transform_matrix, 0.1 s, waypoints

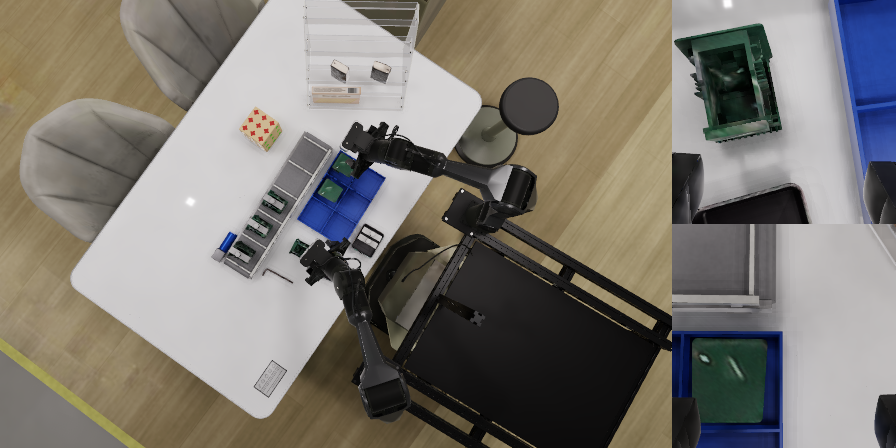R 420 -222 165, 47 -2 -88, 5 -100 5, 69. L 346 81 101, 47 -5 -88, -15 -99 -3, 63. Camera 326 31 1187, 3 -4 -100, -83 -56 0
right matrix: 0.879 0.054 0.475 0.420 0.073 -0.997 -0.023 -0.222 0.472 0.055 -0.880 0.165; gripper: 0.069
left matrix: 0.868 -0.154 0.473 0.346 -0.149 -0.988 -0.048 0.081 0.474 -0.029 -0.880 0.101; gripper: 0.063

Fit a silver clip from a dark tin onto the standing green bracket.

right matrix: 0.877 0.048 0.477 0.420 0.070 -0.997 -0.029 -0.223 0.475 0.059 -0.878 0.165; gripper: 0.070
left matrix: 0.829 -0.357 0.431 0.324 -0.332 -0.934 -0.135 0.055 0.450 -0.031 -0.892 0.093; gripper: 0.064
